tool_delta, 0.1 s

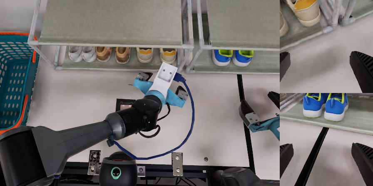R 409 650 172, -27 41 87, 96 1 29, 96. L 87 636 227, 30 75 60, 89 0 -45, 96. Camera 846, 0 96 29, 100 0 0

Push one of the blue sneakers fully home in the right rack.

done
